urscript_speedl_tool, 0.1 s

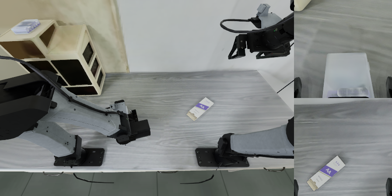R 345 249 373, -1 87 49, 100 2 -1, 98. L -143 520 295, -26 52 82, 96 2 29, 96. Camera 553, -2 80 60, 100 3 0

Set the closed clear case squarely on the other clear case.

speedl(in_tool([0.000, 0.000, 0.000, 0.00, 0.00, 0.00]), a=5) # right
rq_move(0) # right
speedl(in_tool([-0.018, -0.005, 0.021, 0.00, 0.00, 0.00]), a=5) # left
rq_move(5) # left
